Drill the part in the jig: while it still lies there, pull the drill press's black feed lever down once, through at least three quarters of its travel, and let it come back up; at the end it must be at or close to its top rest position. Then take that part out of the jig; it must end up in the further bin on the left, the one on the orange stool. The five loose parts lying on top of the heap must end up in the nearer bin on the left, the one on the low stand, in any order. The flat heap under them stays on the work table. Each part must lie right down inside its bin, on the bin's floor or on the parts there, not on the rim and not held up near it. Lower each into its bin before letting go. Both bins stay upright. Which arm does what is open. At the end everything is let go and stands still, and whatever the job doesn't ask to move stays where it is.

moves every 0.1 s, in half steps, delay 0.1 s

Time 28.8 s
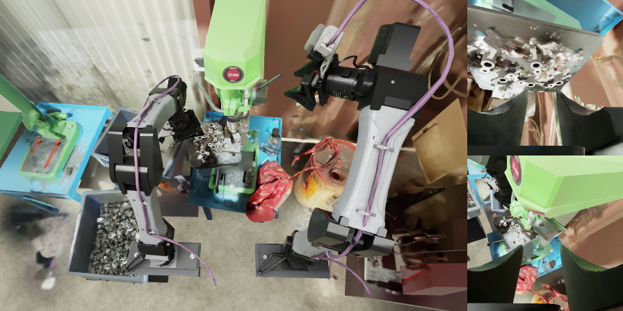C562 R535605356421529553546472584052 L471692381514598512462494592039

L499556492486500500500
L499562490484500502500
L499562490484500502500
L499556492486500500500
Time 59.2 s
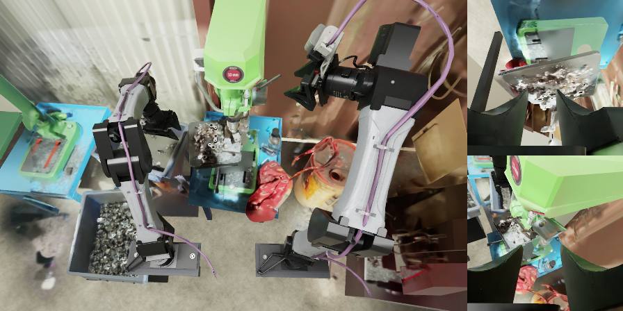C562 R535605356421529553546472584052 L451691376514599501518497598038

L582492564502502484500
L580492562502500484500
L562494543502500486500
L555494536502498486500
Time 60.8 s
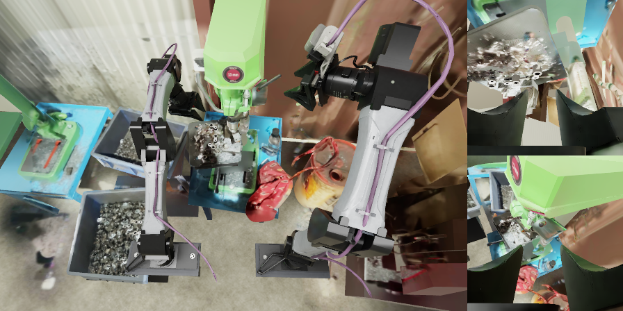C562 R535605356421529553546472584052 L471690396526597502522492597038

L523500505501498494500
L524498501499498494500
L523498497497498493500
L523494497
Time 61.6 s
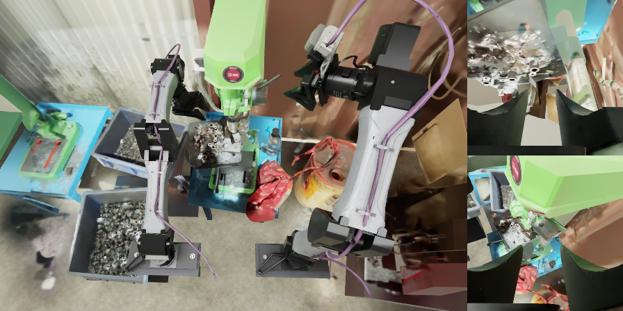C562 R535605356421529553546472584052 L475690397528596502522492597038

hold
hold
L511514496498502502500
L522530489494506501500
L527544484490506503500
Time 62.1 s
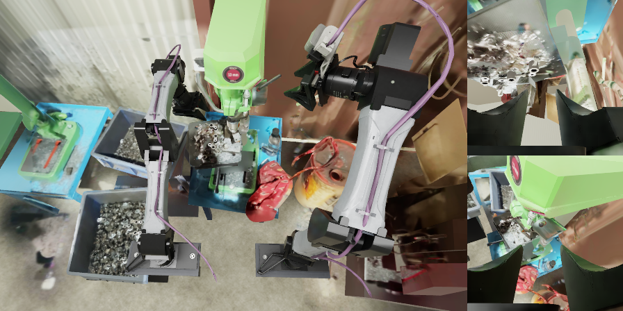C562 R535605356421529553546472584052 L475691396529596500522493597038

L524540485490506503500
L516540488490504503500
L505544493490502503500
L503542494492502503500
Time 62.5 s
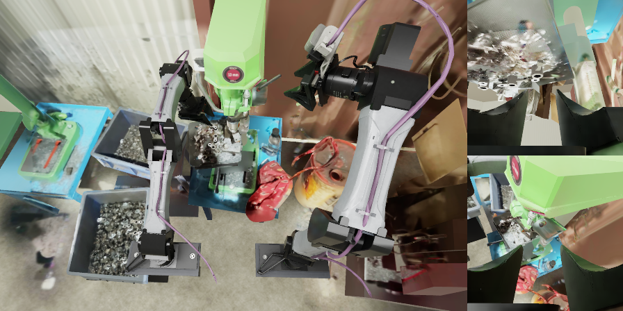C562 R535605356421529553546472584052 L479696395529596495525497597038

L503532496494502501500
L503524496
L503526496496502501500
L501530492492502501500
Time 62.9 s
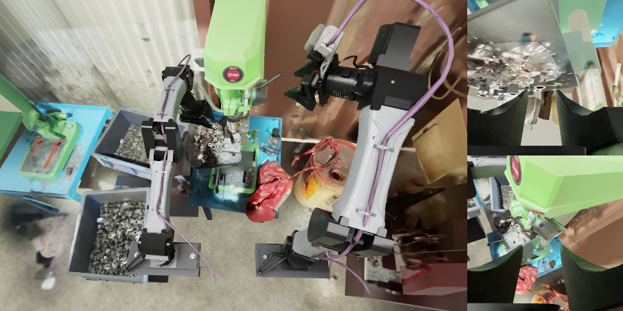C562 R535605356421529553546472584052 L480700394528596492525500597038

L501528494494502501500
L503528496
L502518498
L501514494
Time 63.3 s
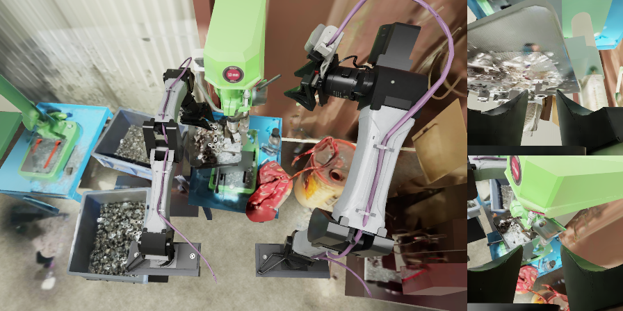C562 R535605356421529553546472584052 L480703394528595490525503597038

L501508494
L501510494
L501506496
hold
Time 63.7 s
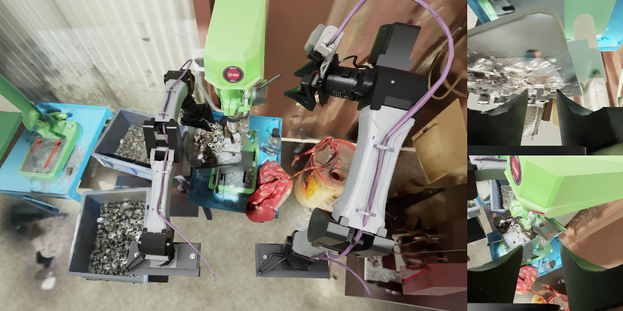C562 R535605356421529553546472584052 L480705393528595489525504597038

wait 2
L500500500500500502494
L500500500500500502494
L498500502500500502489
L497500504502500502489
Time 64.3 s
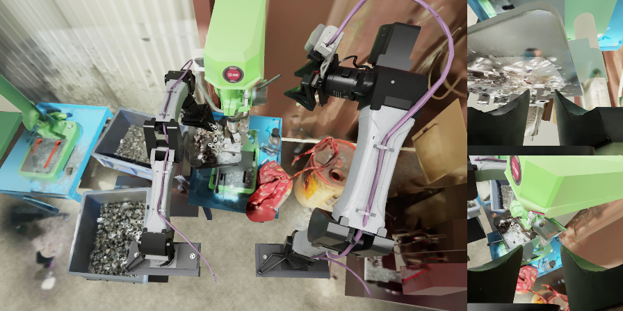C562 R535605356421529553546472584052 L480705393528595489525504597034

L497500504502500502489
L497502504500500502489
L498502502500500500489
L498506502500500500491
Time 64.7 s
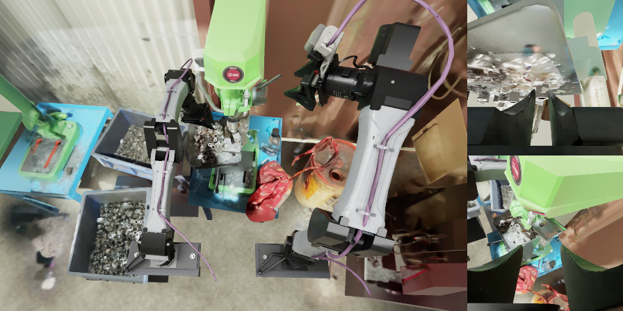C562 R535605356421529553546472584052 L480703393528595489526503597016

L498508498498500500492
L499508496498500500495
L499508496498500500495
L490486501502498500504
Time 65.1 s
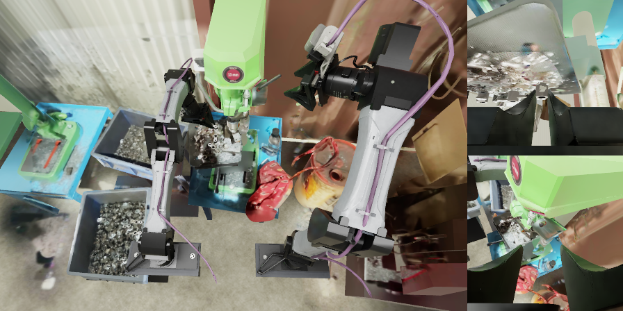C562 R535605356421529553546472584052 L480703393529595490526503597015

L481464505508496501500
L472432510514494502500
L463402515520492501500
L444384510522490503500
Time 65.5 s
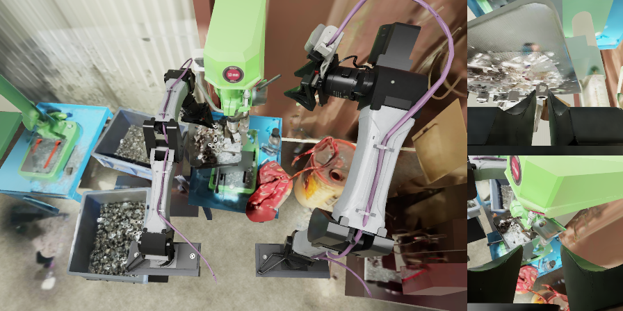C562 R535605356421529553546472584052 L480703393528595490526502597015

L429372502521490505500
L422388481517490511500
L422414468512492514500
L426442453508492515500
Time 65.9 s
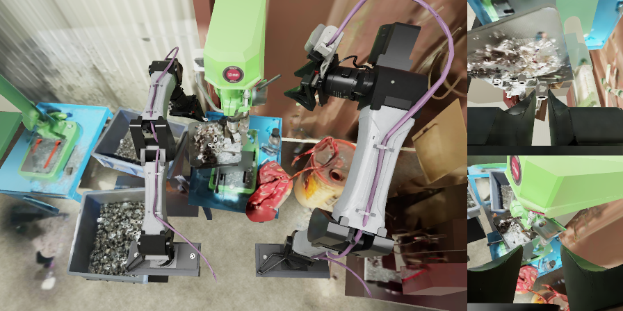C562 R535605356421529553546472584052 L470691392525597497520498598015

L431456446508492517500
L432466438506492517500
L435470436506492517500
L434478438508492515500
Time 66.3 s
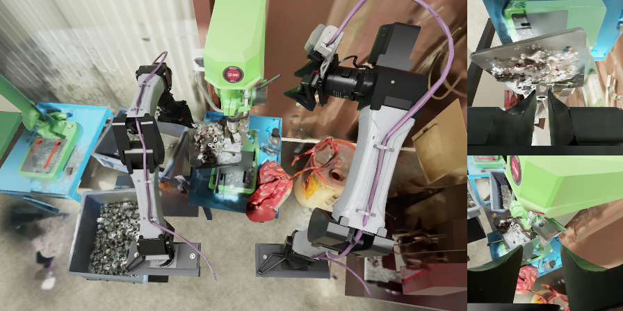C562 R535605356421529553546472584052 L461689383517598497515501599015

L437486436508492515500
L438494436506494515500
L440498439506496513500
L442502441506496513500
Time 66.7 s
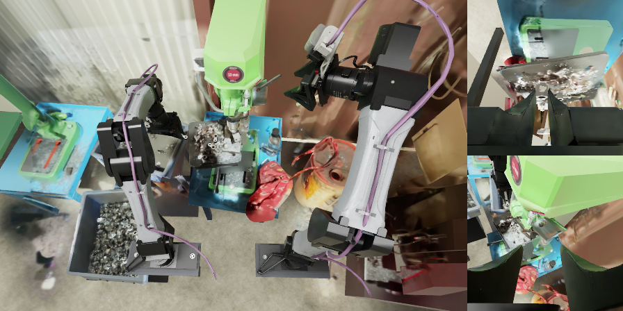C562 R535605356421529553546472584052 L453693372511599497511502599015

L442504441506496511500
L442504441506496511500
L442506441506496511500
L444508441506498513500
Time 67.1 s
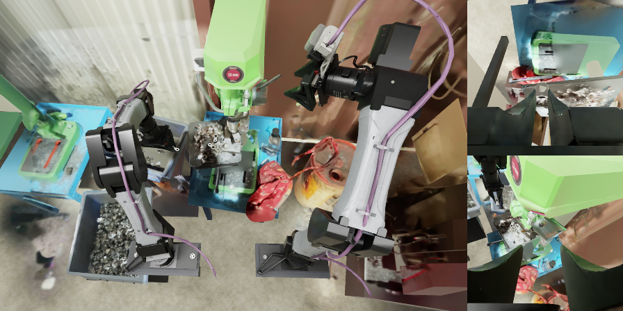C562 R535605356421529553546472584052 L445698362506600497507503600015

L444508441506498513500
L444508441504498513500
L442510441504498513500
L442512443504498513500
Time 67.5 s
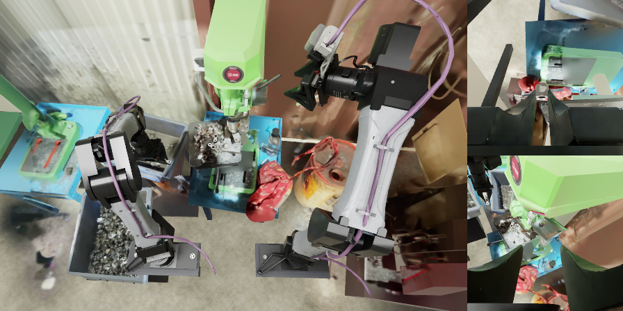C562 R535605356421529553546472584052 L437704352502600496504504600015

L444514441504498513500
L444514441504498513500
L444514441504498513500
L444514441504500513500
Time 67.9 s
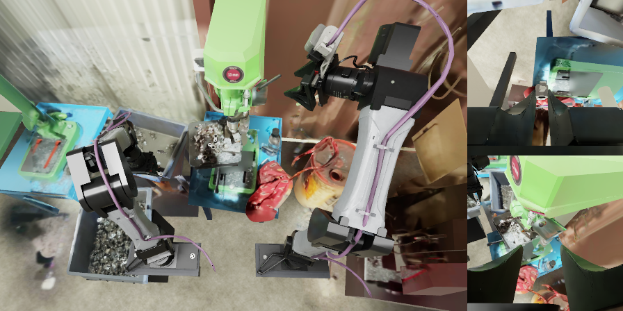C562 R535605356421529553546472584052 L429710342497600496501504600015

L444514439504500513500
L444516439502500514500
L444516439502500514500
L444518439502500514500
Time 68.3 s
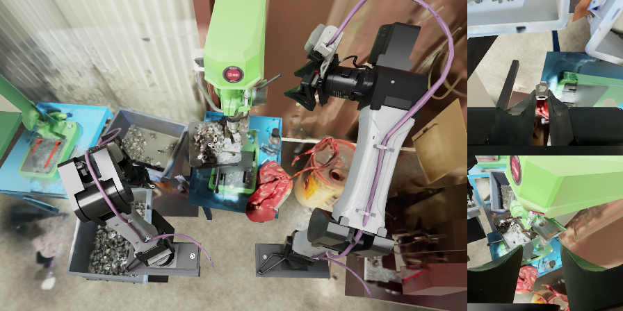C562 R535605356421529553546472584052 L422716332493600496497504600015

L444518439502500514500
L444518439500500514500
L446518440500500512500
L444520439500500512500
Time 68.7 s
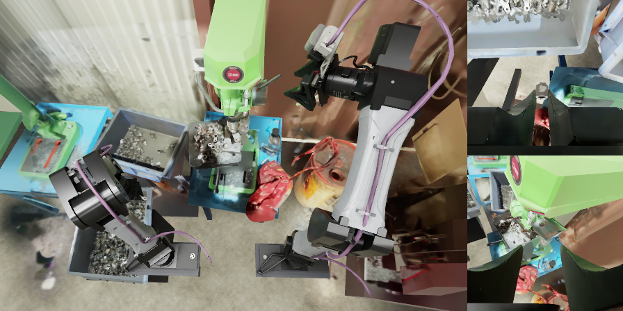C562 R535605356421529553546472584052 L414722322488599496494504600015

L447522436498502512500
L449524434496502512500
L451528432496502512500
L454534431495502509500
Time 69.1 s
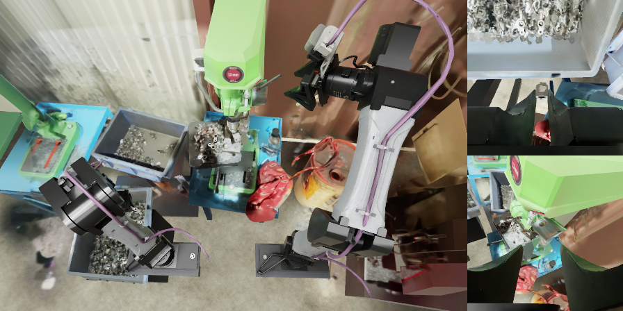C562 R535605356421529553546472584052 L405727313481598497490501600015

L458536429493502507500
L461542432493502507500
L461546434493502507500
L468554439493504503500
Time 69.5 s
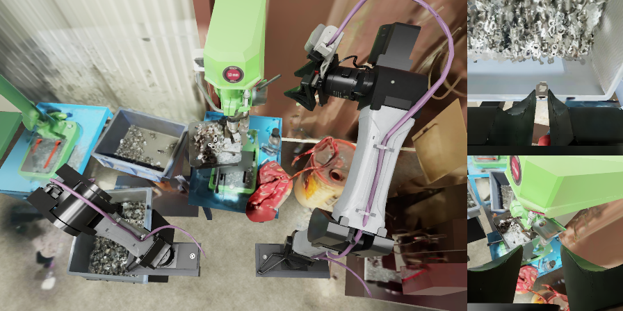C562 R535605356421529553546472584052 L397734304476597496487501599015

L472558441493504503500
L479564450494504501500
L484568457494504499500
L490572468496504499500
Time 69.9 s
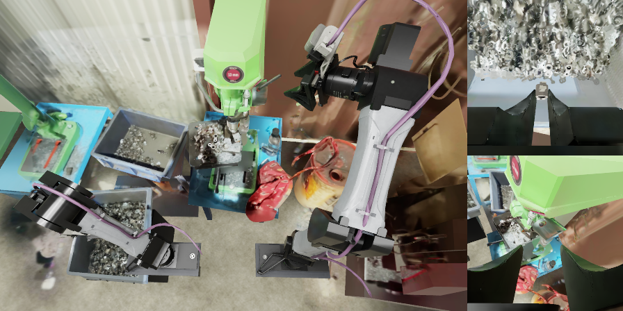C562 R535605356421529553546472584052 L392745296473596494486502599015

L489572476
L490546486
L487540492
L472536500
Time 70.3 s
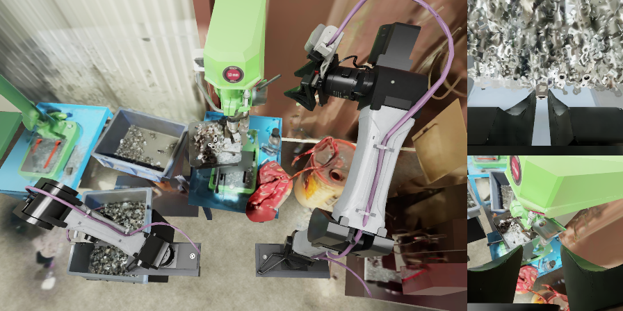C562 R535605356421529553546472584052 L393756292475597492487505599015

L474538500
L480530499
L480524499
L476520501
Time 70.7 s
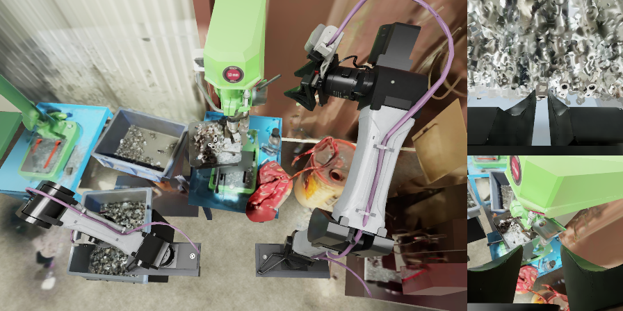C562 R535605356421529553546472584052 L393763291475596492488505599015

L478518501
L480516501
L477516503
L477516503
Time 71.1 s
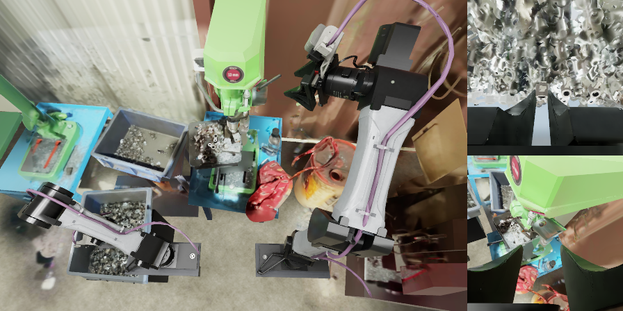C562 R535605356421529553546472584052 L392766291475596492488505599015

L477514503
L480508501
L479502503
L479500503
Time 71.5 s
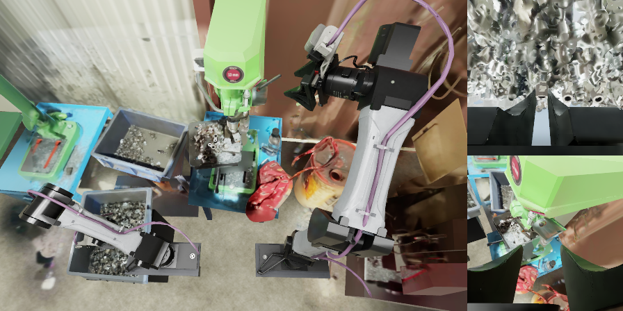C562 R535605356421529553546472584052 L392768291475596492488505599015

L479498503
L479498503
L479498503
L483498504
L491500505
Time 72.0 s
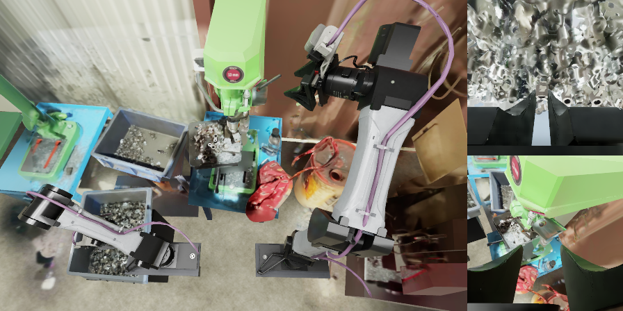C562 R535605356421529553546472584052 L390768291474596492488505599015

L495500503
hold
hold
hold
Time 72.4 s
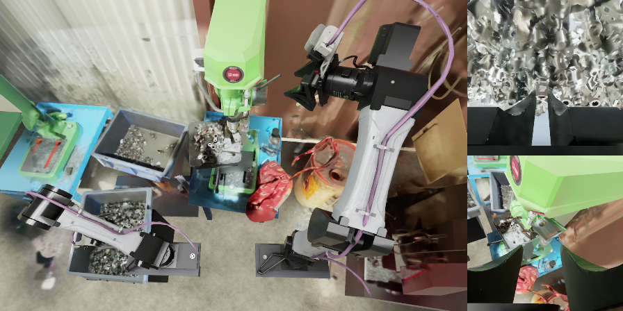C562 R535605356421529553546472584052 L390768291473596493488504599015

hold
L500500500500500500516
L500500500500500500516
L500500500500500500511
hold
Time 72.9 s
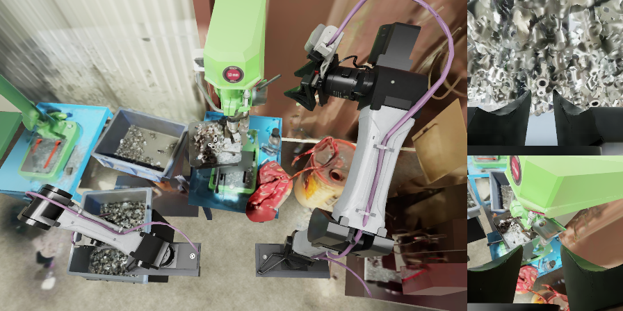C562 R535605356421529553546472584052 L390768291473596493488504599030

hold
hold
L502474502
L503448505
L505404509
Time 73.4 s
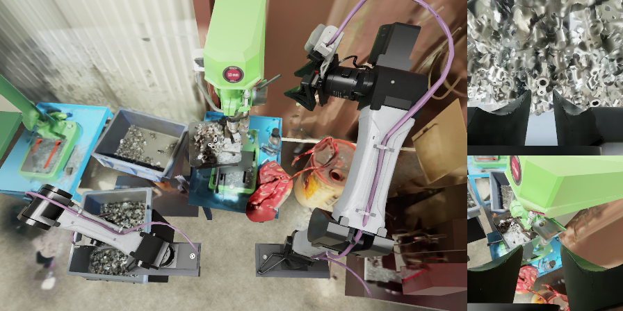C562 R535605356421529553546472584052 L390768291474596493488504599030

L500372514
L506360527503500507500
L519360539503502505500
L542374559504506501500
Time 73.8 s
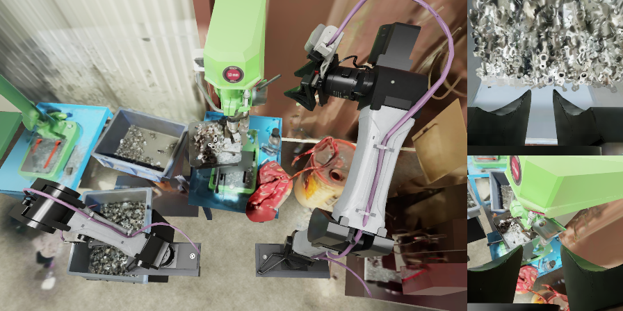C562 R535605356421529553546472584052 L392748292476597493490505599030

L554388573504506501500
L571406583504508499500
L574414588507506497500
L569416593507504497500
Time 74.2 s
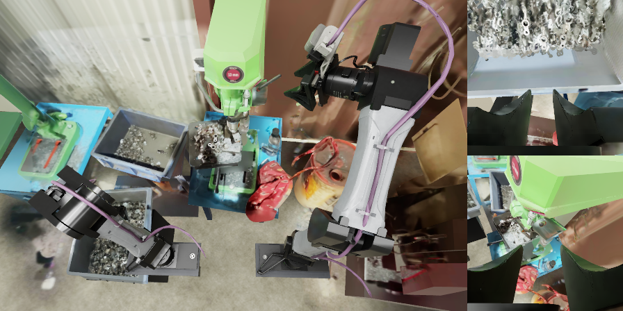C562 R535605356421529553546472584052 L403730303480598495500505600030

L560412602510504499500
L561412610512504500500
L565410608512502498500
L571412607513502496500
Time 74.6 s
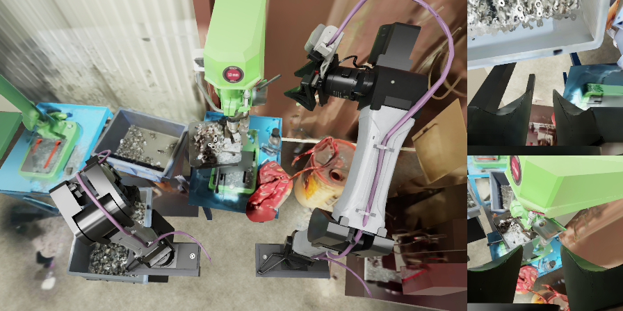C562 R535605356421529553546472584052 L416717317485599496510505599030

L573412608513502496500
L570418599513502496500
L566424590513502494500
L560440575509500493500
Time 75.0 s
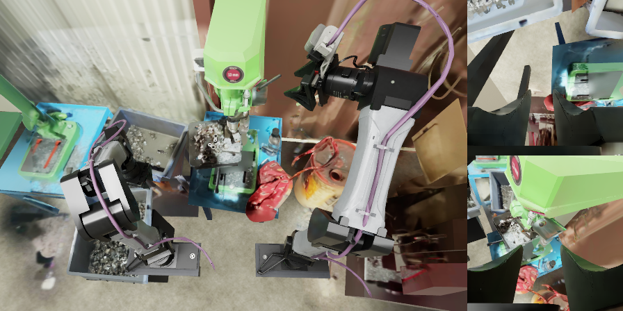C562 R535605356421529553546472584052 L426705331488599500517502598030

L559452565505500493500
L564464560503502492505
L566468560503504492505
L570472559503504492500
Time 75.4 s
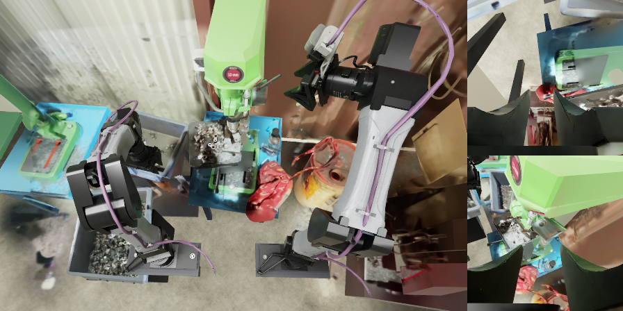C562 R535605356421529553546472584052 L436696343491600504522498597033

L573476557501504492500
L575484555501502492500
L575488555501502492500
L577492554501502492500
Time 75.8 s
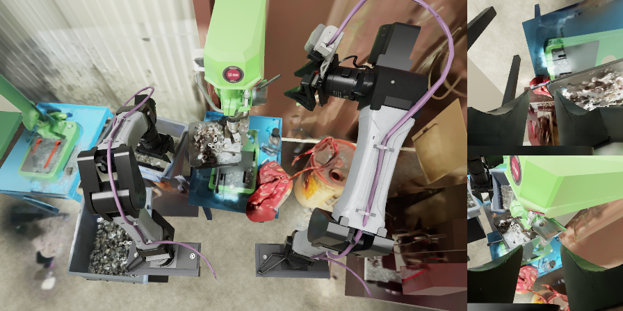C562 R535605356421529553546472584052 L447693353495600506528496596034

L577492552501504492500
L577492552501504492500
L576494549499504492500
L556496532
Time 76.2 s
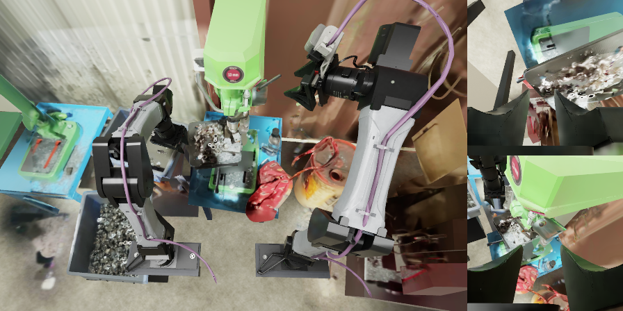C562 R535605356421529553546472584052 L458693362499600507532494594034

L551496528499500496500
L547494525499500496500
L549494527
L542496518499500496500
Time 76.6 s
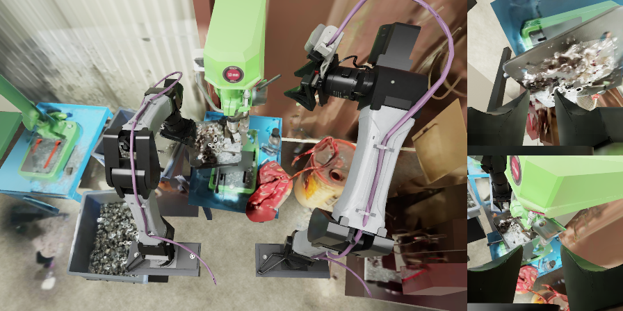C562 R535605356421529553546472584052 L464692367501600508534493594034

L536498515
L531496513498500498500
L531496511
L529498508
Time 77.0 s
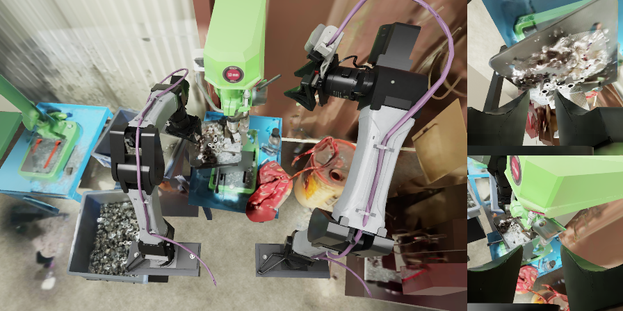C562 R535605356421529553546472584052 L469692371502600508535492593034

L529498508498500498500
L527498508
L527498508
L524498503
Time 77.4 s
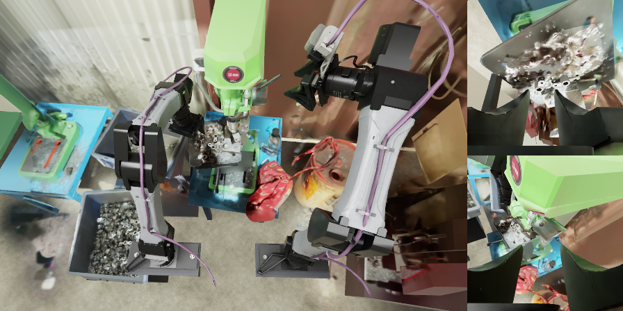C562 R535605356421529553546472584052 L471692373503600508536491593034

L518498501
L514498498
L512498498
L513500496
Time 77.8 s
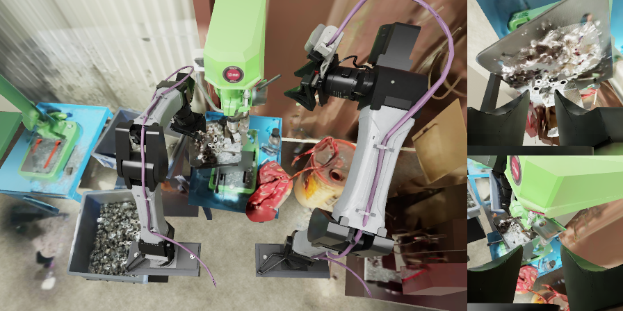C562 R535605356421529553546472584052 L472692374503600508536491593034

L513500496
L512500498
L508500499
hold
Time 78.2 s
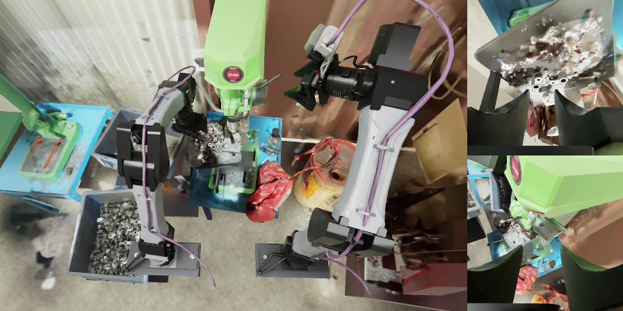C562 R535605356421529553546472584052 L474692373503600507536492593034

hold
hold
L507510495498504500500
L513520492494506499500
L514520490494506499500
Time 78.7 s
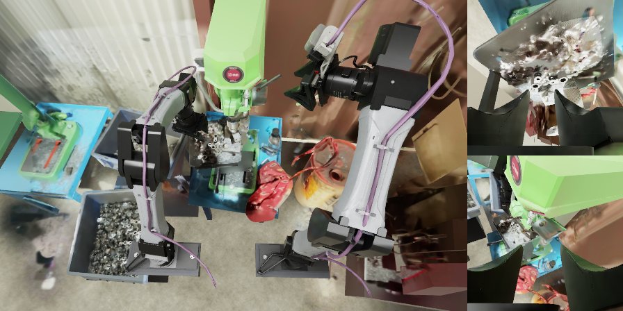C562 R535605356421529553546472584052 L474692373503600507535492593034

L511522492494506501500
L509520491496506501500
L507520493494504501500
L505520491494504501500
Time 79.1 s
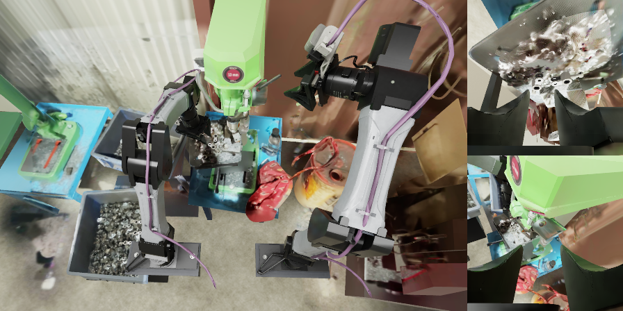C562 R535605356421529553546472584052 L477695372504600504538495593034

L503516494
L503514494496504501500
L503516494
L503516494
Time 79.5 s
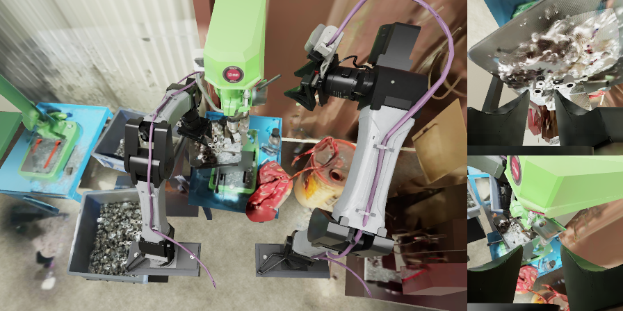C562 R535605356421529553546472584052 L477698371503600501538498592034

L501510496
L499508494
L497508493
L497508493
L497508493
L497508493
L497508493
L497508493
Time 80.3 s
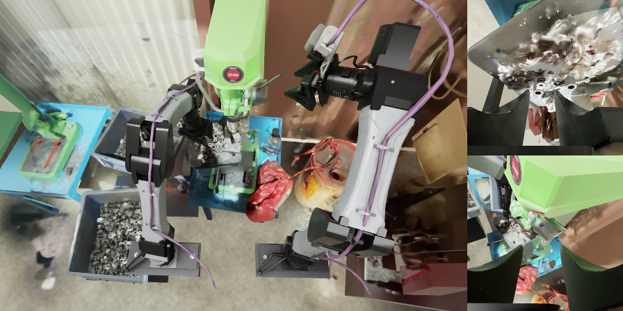C562 R535605356421529553546472584052 L478699371503600500539499592034

L499504494
L499502496
hold
hold
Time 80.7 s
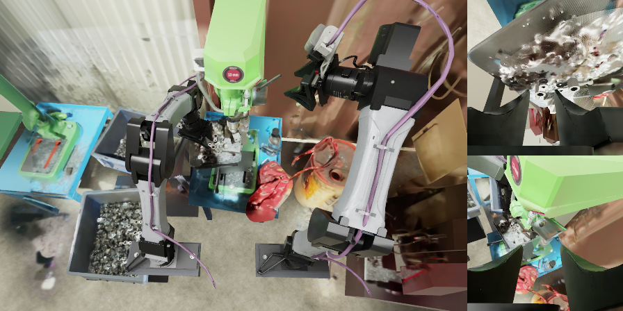C562 R535605356421529553546472584052 L478699370503600499539500592034

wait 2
L500502502498500500500
L500504502
L500510502496500499500
L500514500
L500516500494500501500
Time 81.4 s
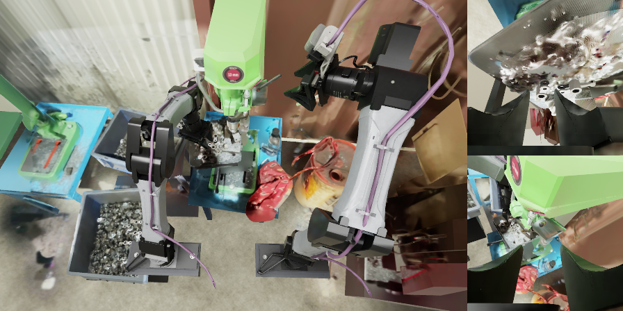C562 R535605356421529553546472584052 L478701370503600498540501592034

L500516500
L500518500494500501500
L500512502
L499506504
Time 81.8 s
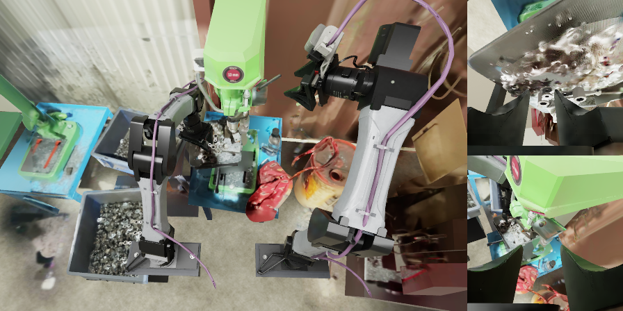C562 R535605356421529553546472584052 L478704369502600495540504592034

L501500506
L501498506
L501498504
L501496508
L501496508
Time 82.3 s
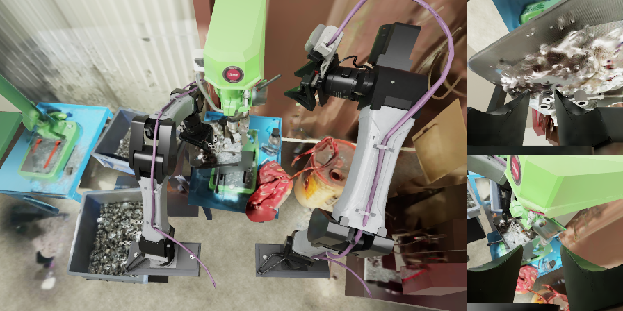C562 R535605356421529553546472584052 L477705369502600494540505592034

L501496508
L501496504
L500496502
hold
